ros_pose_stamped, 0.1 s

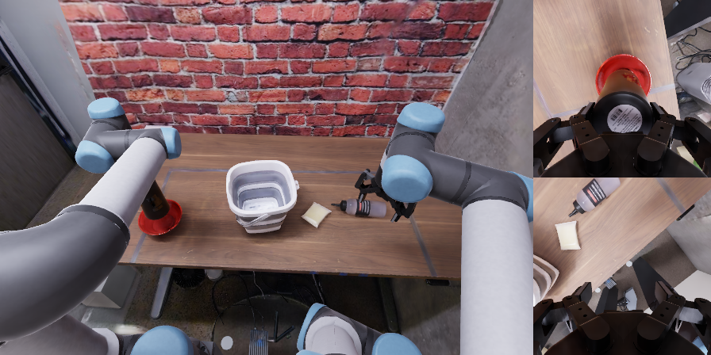R 332 -257 321, -1 -1 -100, -67 -74 1, 85. L 470 445 237, 0 0 -100, -96 28 0, 70. Camera -98 22 906, 67 2 -74, 3 -100 0
right_pose: {position: {x: 0.3320, y: -0.2566, z: 0.3213}, orientation: {x: 0.933, y: -0.359, z: -0.001, w: 0.007}}
right_gripper: {position: 0.0849}
left_pose: {position: {x: 0.4698, y: 0.4448, z: 0.2372}, orientation: {x: -0.599, y: 0.801, z: -0.002, w: 0.000}}
left_gripper: {position: 0.0702}

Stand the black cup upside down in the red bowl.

right_pose: {position: {x: 0.3319, y: -0.2566, z: 0.3212}, orientation: {x: 0.933, y: -0.359, z: -0.001, w: 0.007}}
left_pose: {position: {x: 0.4695, y: 0.4505, z: 0.2223}, orientation: {x: -0.600, y: 0.800, z: -0.001, w: -0.001}}
left_gripper: {position: 0.0300}
